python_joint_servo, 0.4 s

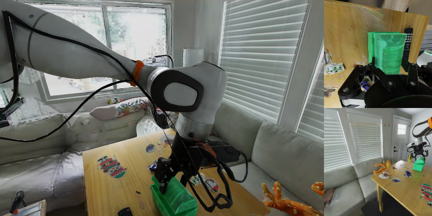R joints -7 14 -14 -100 -1 96 -111, 506 -200 100, -31 2 -95, -95 0 31, 70. Camera 315 -482 480, 46 81 -37, 86 -50 -2
arm.servo_j([-0.122, 0.241, -0.245, -1.740, -0.009, 1.672, -1.930])
arm.gripper.move(0.070)

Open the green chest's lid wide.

arm.servo_j([-0.127, 0.621, -0.240, -1.190, -0.059, 1.192, -1.934])
arm.gripper.move(0.030)
